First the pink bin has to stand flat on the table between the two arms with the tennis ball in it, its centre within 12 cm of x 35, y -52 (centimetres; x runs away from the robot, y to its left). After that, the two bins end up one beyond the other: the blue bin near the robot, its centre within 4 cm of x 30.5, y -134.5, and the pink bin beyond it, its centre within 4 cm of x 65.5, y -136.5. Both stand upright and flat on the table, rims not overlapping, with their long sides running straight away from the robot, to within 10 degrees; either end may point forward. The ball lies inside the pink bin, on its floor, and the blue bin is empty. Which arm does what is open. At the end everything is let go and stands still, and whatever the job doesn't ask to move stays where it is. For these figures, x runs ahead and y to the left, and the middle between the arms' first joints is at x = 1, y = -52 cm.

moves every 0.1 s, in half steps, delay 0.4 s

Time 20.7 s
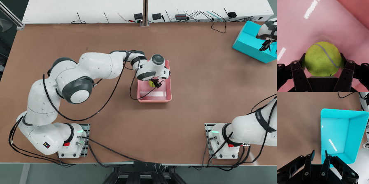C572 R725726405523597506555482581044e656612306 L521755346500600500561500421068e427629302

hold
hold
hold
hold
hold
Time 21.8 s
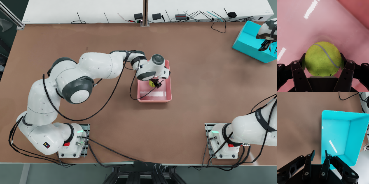C572 R724728406521598506554483583044e656613306 L521755346500600500561500421068e427629302

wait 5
R504526506 L496498500500500502521
R509550511 L496498500500500502521
R515568517 L498488500500500502521
R519578523 L498478500500500500514
R520568525 L498454500
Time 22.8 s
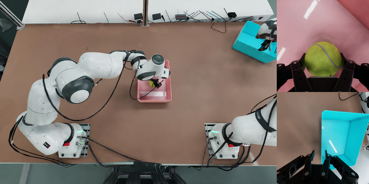C572 R724728406521598506554483583044e656613307 L521755346500600500561500421068e427629302

R521554523 L498434498
R519536521 L496402498
R515522517 L496380496
R509512515 L490360493
R507508512 L487348491
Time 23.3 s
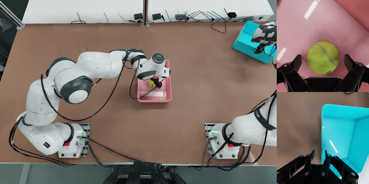C572 R725739407521598505554484583044e657618312 L521751346500600501561501421089e426627301

R505506510502500502460 L464362496494500500500
R503506510502500502460 L442380500492502497500
R503504508502500502460 L405418508492502497500
R504504506502500502474 L375448514492502497500
R502502506502500502491 L349472516492502497500
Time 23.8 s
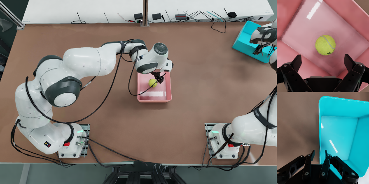C572 R727744408522598505554484583044e658622315 L520727347499600503562503421089e420617296

R502500506502500502495 L339482516494502496500
R502500506502500502495 L351486514496502494500
R502498506502500502495 L363486513499502492500
R502484504 L387484509499502492500
R502472502 L407484508499502492500
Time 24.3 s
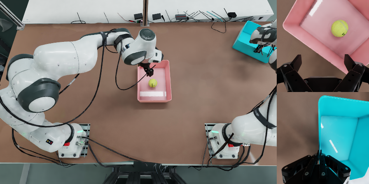C572 R727744409522597505554484583006e659623315 L499712352497600501562503421089e407605288

R500454500 L431486510501502492500
R500438500 L449486509501502490500
R498434500 L478490507501502490500
R496432496 L498492504499502490500
R497442492 L514492503499502490500
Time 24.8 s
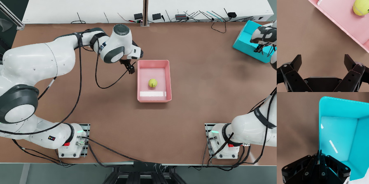C572 R727744410520598506554484582006e660623314 L472710355496600500562502421089e396597279

R495454490 L522492503499502490500
R495464488 L522492505499502490500
R495470488 L522492505499502490500
R495472488 L518492505499502492500
R497472488 L512494505
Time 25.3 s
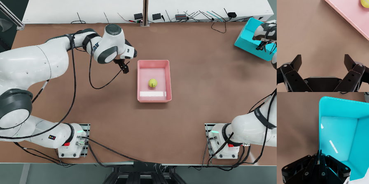C572 R728738411520598506555484582006e660621313 L465710356495600500562503422089e393595275

R497472488 L508496503
R497478490 L508496503
R497488490 L506498500
R499498490 L504498502
R499504492
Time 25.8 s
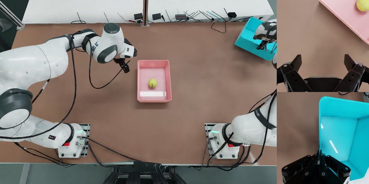C572 R727736411520598506555484582006e659620313 L467709356499600500561500421089e393595275

R500506498
R500504502
R502500506
R504500506
R506500506
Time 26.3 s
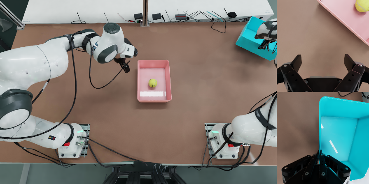C572 R727734409520598505554484583006e659618311 L467709356500600500561500421089e393595274

R506500504
R506500504
R504500504
R502500504
hold
hold
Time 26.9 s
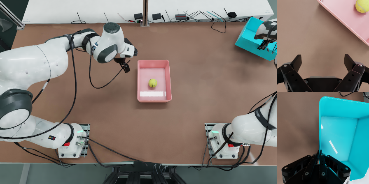C572 R727734409520598505554484583006e659618311 L467709357500600500561500421089e393595274

hold
hold
hold
R497502484
R490500467
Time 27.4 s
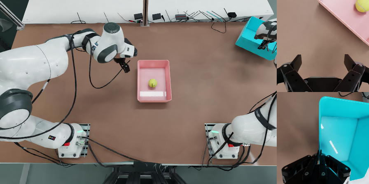C572 R727734409521598506554484583006e659618311 L467709356500600500561500421089e393595275

R474500436500510500495
R458496407500518502495
R432490379500532502494
R413484362500542502494
R399482353502550504494
R396484349502554504494
